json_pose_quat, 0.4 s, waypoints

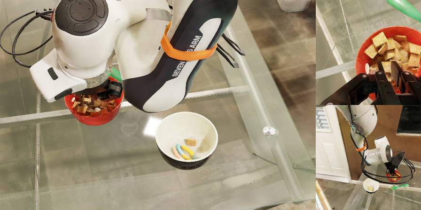R 608 -155 44, 24 -35 -90, -97 -18 -19, 19. Camera 279 406 721, 21 -64 -74, -95 -31 0
{"arm": {"position": [0.608, -0.155, 0.044], "rotation": [0.054, 0.738, -0.638, 0.211], "gripper": 0.019}}

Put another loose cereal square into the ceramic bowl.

{"arm": {"position": [0.597, -0.150, 0.084], "rotation": [0.042, 0.746, -0.643, 0.169]}}
